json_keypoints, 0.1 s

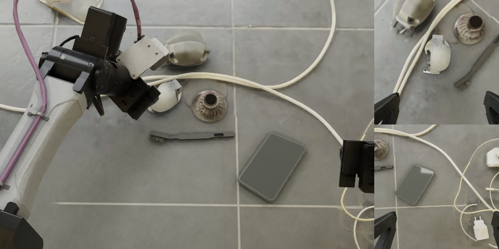R 269 -296 312, 46 -1 -89, 0 -100 1, 90. L 424 92 182, 30 -31 -90, -71 -70 1, 80. Camera 99 -16 949, 31 1 -95, 5 -100 0
{"right": {"points": [213.1, -295.0, 418.4, 268.7, -241.2, 311.6, 268.7, -350.8, 312.6]}, "left": {"points": [387.9, 130.2, 289.9, 388.4, 57.5, 182.2, 459.3, 127.5, 181.4]}}

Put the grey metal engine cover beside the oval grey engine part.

{"right": {"points": [213.1, -294.9, 418.5, 268.7, -241.2, 311.7, 268.7, -350.8, 312.7]}, "left": {"points": [388.3, 131.2, 285.9, 388.2, 59.4, 177.4, 459.0, 130.7, 176.7]}}
